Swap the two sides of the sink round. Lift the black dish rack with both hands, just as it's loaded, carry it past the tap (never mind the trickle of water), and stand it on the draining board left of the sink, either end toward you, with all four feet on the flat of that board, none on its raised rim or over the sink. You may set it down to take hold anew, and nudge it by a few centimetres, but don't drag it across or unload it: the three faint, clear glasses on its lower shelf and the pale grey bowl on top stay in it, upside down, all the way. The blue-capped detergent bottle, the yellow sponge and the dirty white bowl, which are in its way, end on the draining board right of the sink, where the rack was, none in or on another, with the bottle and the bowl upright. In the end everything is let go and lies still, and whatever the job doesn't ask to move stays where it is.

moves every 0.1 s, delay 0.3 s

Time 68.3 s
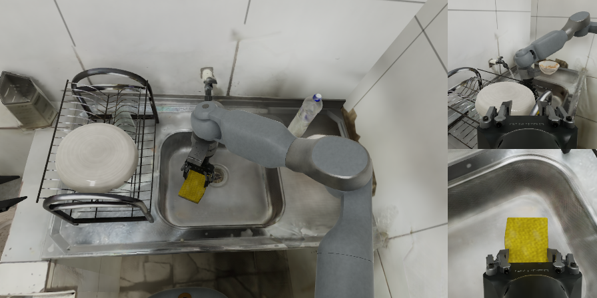C561 R502726331490596475407500536065e573617300 L419637293578536551555500416047e369614166

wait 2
R501494499
R502488499
R512475498500501500490
R523465496501502500490
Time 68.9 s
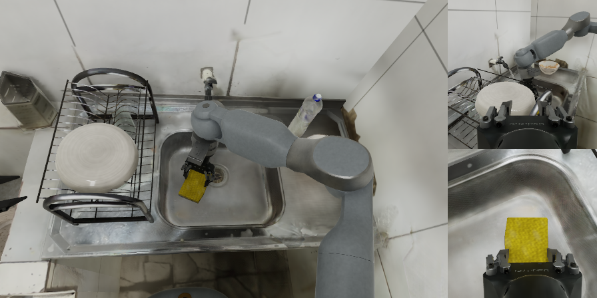C561 R502726331491596474407501536065e575615299 L419637293578536551555500416047e369614166

R540463492501504500490
R551466487500504501490
R558473485500505500490
R559477484500505500490e549474467
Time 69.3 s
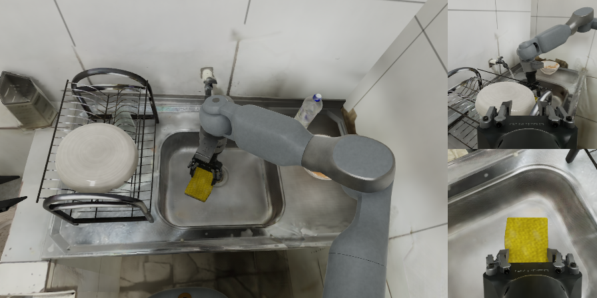C561 R511714329490596475408501539065e585609295 L419637293578536551555500416047e369614166

R561482484500504500490e546477464
R564484487501504500490
R564489487500505500490
R563491488500505500490
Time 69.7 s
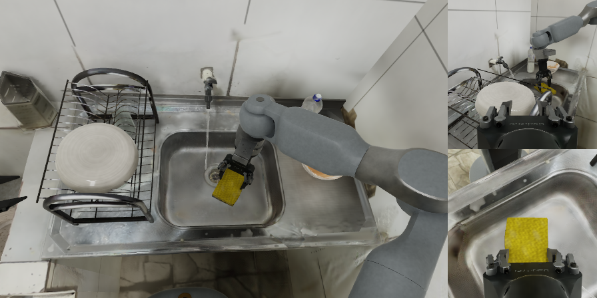C561 R536705323488596476411500545065e605602283 L419637293578536551555500416047e369614166

R563495490500505500490
R563497492500506501490e530499461
R564502493500506500490e526501463
R564504495501505500490
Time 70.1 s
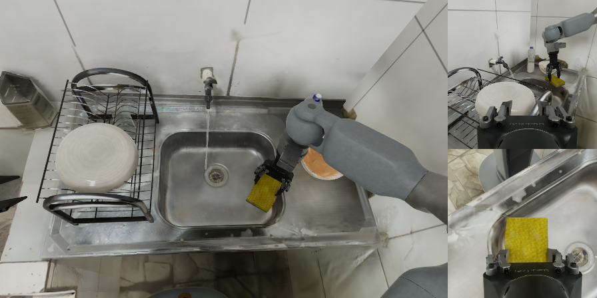C561 R562702318487596476414501550065e621600267 L419637293578536551555500416047e369614166

R557509495501505500490
R552512497500505500490
R540517497500504500490
R533521498500503500490
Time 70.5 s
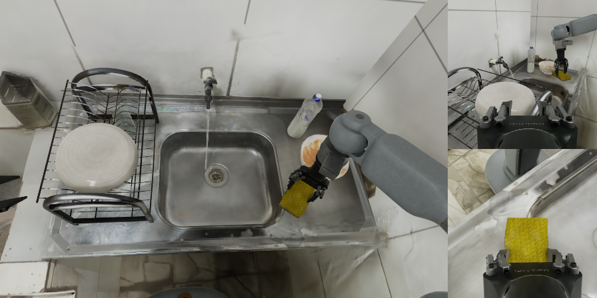C561 R587704315485596478417500556065e631603254 L419637293578536551555500416047e369614166

R520522497e500501500
R512521499e498499504
R506514500
R503510500
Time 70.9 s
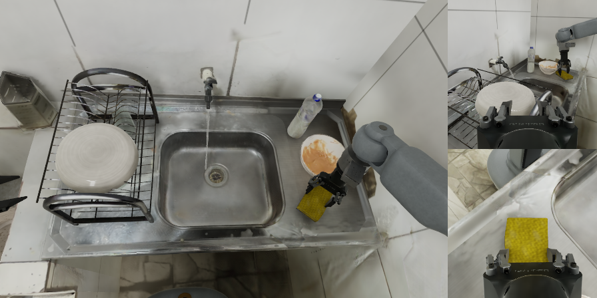C561 R600712314484596478419500559065e634606249 L419637293578536551555500416047e369614166

R501506500
R500503500
R500501500500501500531
R500499500500501500531
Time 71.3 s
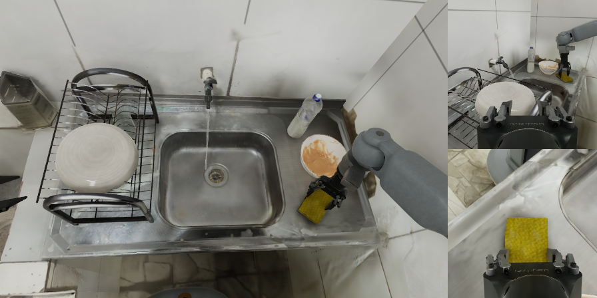C561 R602716314484596478419500559065e634606250 L419637293578536551555500416047e369614166

R500499500500500500526
R500500500500500500509
hold
hold
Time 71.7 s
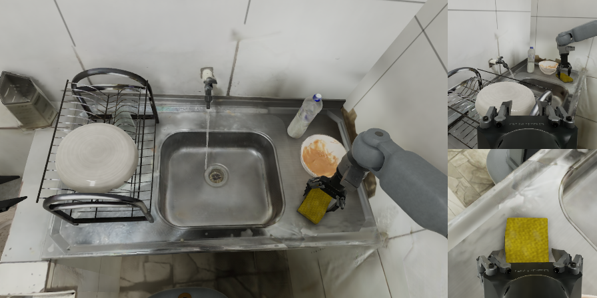C561 R602716314484596478420500560093e634606250 L419637293578536551555500416047e369614166

hold
R500490501
R501481502
R499460504
R497444505
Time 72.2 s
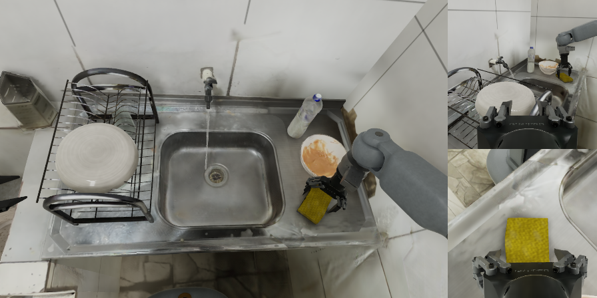C561 R602715313484596478420501560095e634605249 L419637293578536551555500416047e369614166

R492442508
R489448506
R489464503e493475500
R491477503e491474502
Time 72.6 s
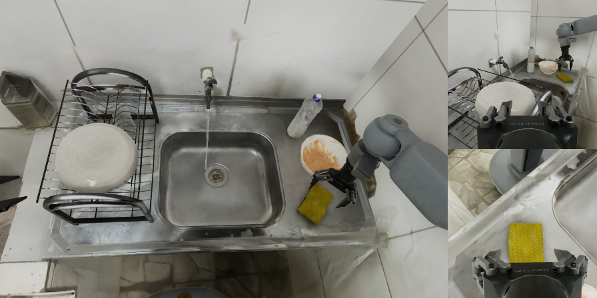C561 R601696314484596478420501560095e634601247 L419637293578536551555500416047e369614166

R498491500
R500497500
hold
hold
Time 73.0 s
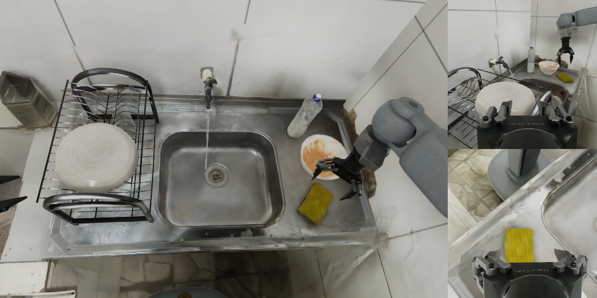C561 R597686315484596479420500560095e632594246 L419637293578536551555500416047e369614166

hold
hold
hold
hold
